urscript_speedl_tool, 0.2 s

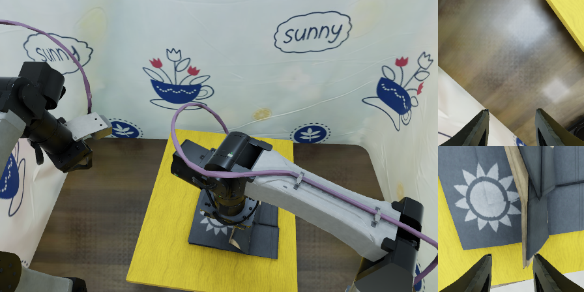R 23 583 256, 4 99 13, 94 1 -34, 32. L -308 534 368, 8 98 20, 67 10 -73, 36. Camera 807, 0 80 60, 100 0 0

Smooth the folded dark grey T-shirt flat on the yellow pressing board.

speedl(in_tool([0.002, 0.032, 0.068, -0.02, -0.09, -0.07]), a=5) # right
rq_move(167) # right
speedl(in_tool([0.003, -0.003, 0.004, 0.00, 0.00, -0.01]), a=5) # left
rq_move(152) # left
